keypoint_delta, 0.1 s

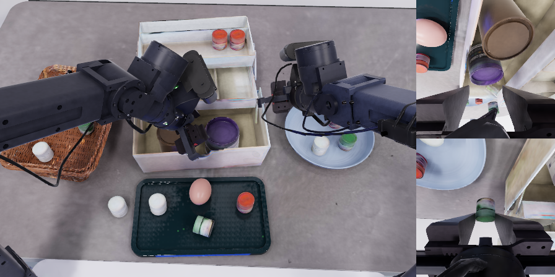R 163 598 511, -14 72 68, -98 -1 -19, 32. L -19 582 417, 49 82 31, -34 -15 93, 46. Camera 715, 0 83 56, 100 0 0

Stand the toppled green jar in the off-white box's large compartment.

R458456503492500496518501503 L487523468546489476505496460
